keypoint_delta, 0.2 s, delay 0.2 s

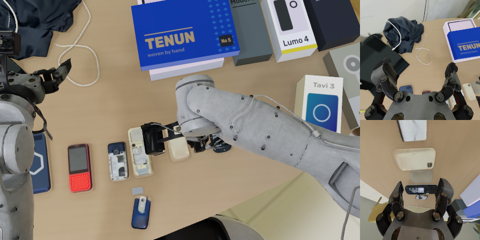R 37 874 181, 0 100 0, -18 0 98, 88. L -294 689 291, -3 56 83, 100 0 3, 120. Camera 910, 0 97 24, 100 0 0

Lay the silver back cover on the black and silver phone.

R503514503501500504501500495
